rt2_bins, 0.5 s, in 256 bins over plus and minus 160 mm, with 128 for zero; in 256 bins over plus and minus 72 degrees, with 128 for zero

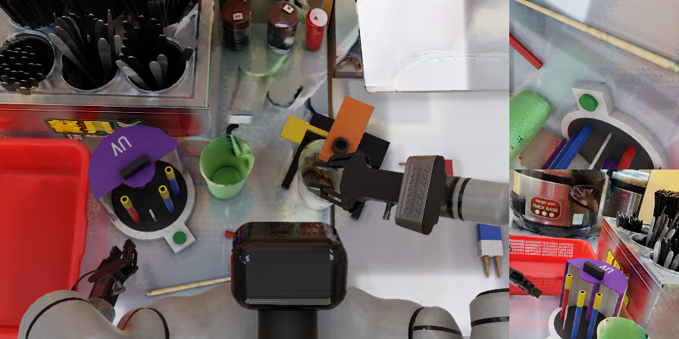R 260 -65 256, 31 81 -49, 95 -25 19, 25. L 182 260 95, 79 -11 -60, -26 82 -51, 24. Camera -62 38 1220, 33 0 -95, -1 -100 0

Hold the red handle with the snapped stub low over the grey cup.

0 128 142 89 110 141 128 154 123 131 123 111 144 134 160
